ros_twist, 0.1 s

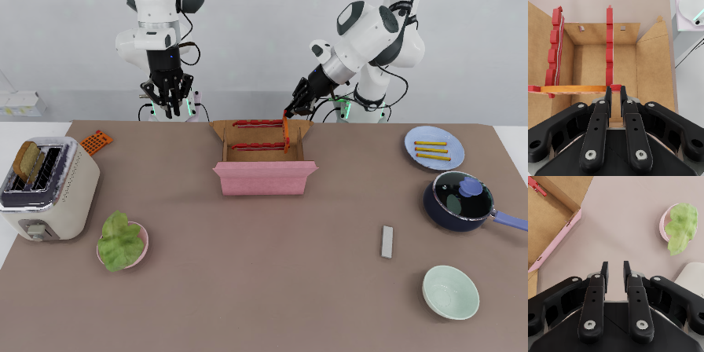R 419 -260 293, 37 1 -93, 63 -74 24, 21. L 344 51 227, 2 -58 -81, -100 -2 -1, 13. Camera 1052 -32 900, -58 1 -81, 0 100 2

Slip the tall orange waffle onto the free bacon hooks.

right_twist: {linear: {x: -0.004, y: -0.002, z: 0.005}, angular: {x: 0.74, y: 0.08, z: -1.88}}
right_gripper: {position: 0.021}
left_twist: {linear: {x: 0.000, y: 0.000, z: 0.000}, angular: {x: 0.00, y: 0.00, z: 0.00}}
left_gripper: {position: 0.000}
